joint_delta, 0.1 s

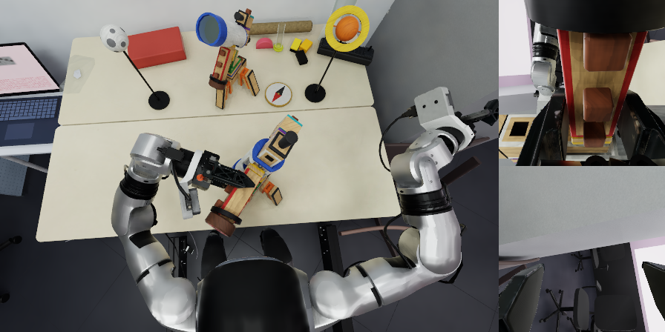R joints -77 -88 55 12 22 68 4, 340 -457 307, 60 -78 -19, -11 -31 94, 75. L joints -79 48 -31 10 -42 -52 -81, 209 3 315, -33 -91 -26, 2 27 -96, 31. Camera 138 0 703, 27 -1 -96, -5 -100 0

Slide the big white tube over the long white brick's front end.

R509493486502535493517501 L455516430533487463495488
